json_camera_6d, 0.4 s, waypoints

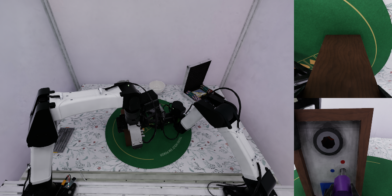R -9 131 739, -97 16 -19, -25 -63 74, 21. L -65 138 641, -7 57 82, -97 16 -19, 86. Camera 655, 0 -76 -65
{"right": {"position": [-0.009, 0.131, 0.739], "rotation": [0.007, -0.763, -0.646, -0.248, -0.627, 0.738], "gripper": 0.021}, "left": {"position": [-0.065, 0.138, 0.641], "rotation": [0.241, 0.806, -0.541, -0.968, 0.160, -0.194], "gripper": 0.086}}

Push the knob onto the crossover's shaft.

{"right": {"position": [-0.008, 0.130, 0.737], "rotation": [0.011, -0.762, -0.648, -0.255, -0.629, 0.735], "gripper": 0.010}, "left": {"position": [-0.063, 0.141, 0.644], "rotation": [0.248, 0.802, -0.544, -0.966, 0.165, -0.198], "gripper": 0.072}}
